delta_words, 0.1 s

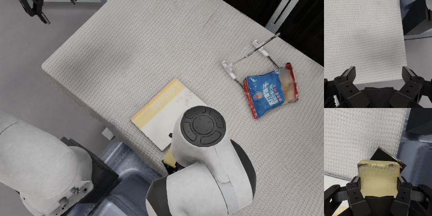R 63 718 105, 0 100 -1, -48 0 -88, 58. L -279 602 491, 19 96 -19, -70 0 -71, 85. Camera 828, 0 94 33, 100 0 0

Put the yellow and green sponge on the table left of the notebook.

R left 3 up 5 near 3 tipaway 0 close 40 L right 0 tipaway 0 open 1
